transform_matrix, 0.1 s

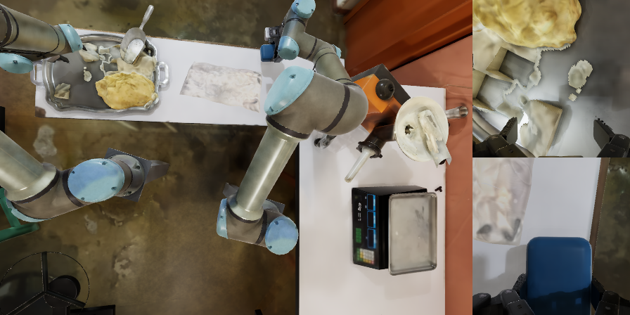R 745 -123 84, 0 1 -100, 91 41 0, 71. L 396 657 66, 18 -23 -96, -74 61 -28, 88. Camera 137 41 1051, 7 -16 -98, 32 -93 18
right matrix: -0.408 0.913 0.002 0.745 0.913 0.408 0.006 -0.123 0.005 0.004 -1.000 0.084; gripper: 0.071
left matrix: -0.653 -0.736 0.175 0.396 -0.754 0.614 -0.233 0.657 0.064 -0.284 -0.957 0.066; gripper: 0.088

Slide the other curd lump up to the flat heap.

right matrix: -0.408 0.913 0.003 0.745 0.913 0.408 0.006 -0.124 0.005 0.005 -1.000 0.084; gripper: 0.054
left matrix: -0.390 -0.909 0.146 0.346 -0.917 0.371 -0.145 0.671 0.078 -0.191 -0.978 0.062
